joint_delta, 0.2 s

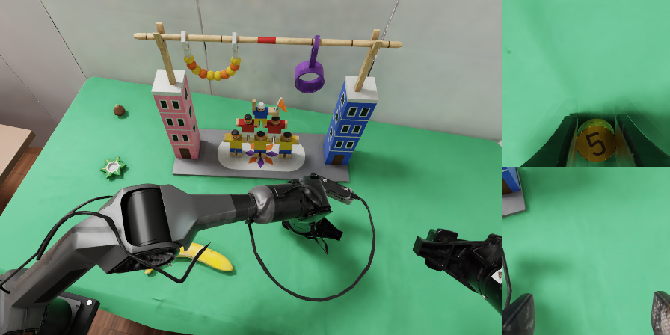R joints -6 43 -43 0 54 0, 215 -329 255, 62 -5 -78, -10 -99 -2, 67. L joints -59 142 -113 9 59 -48, 291 -119 14, 17 -4 -98, -25 -97 0, 21. Camera 10 -66 724, 49 11 -86, 21 -98 0

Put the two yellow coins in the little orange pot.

R500500500500500500501 L500500500500500499479
